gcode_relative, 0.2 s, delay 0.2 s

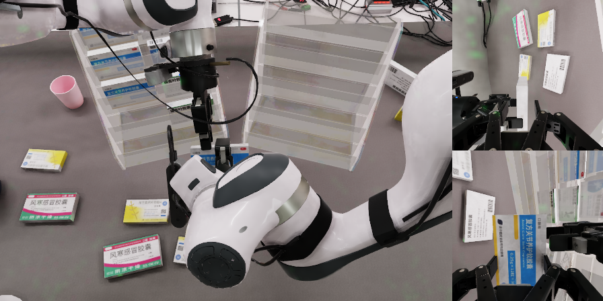R 313 24 186, 75 -1 -66, 66 2 75, 75. L 347 63 222, -64 -8 -76, 77 0 -64, 50. Camera -23 2 799, 52 3 -86, 0 -100 -4

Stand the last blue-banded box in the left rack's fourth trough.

T1 G91 G1 X0.0 Y0.0 Z0.0 A0.0 B0.2 C-0.1 S75.7
T2 G91 G1 X0.0 Y0.0 Z0.0 A0.0 B0.0 C0.0 S50.4
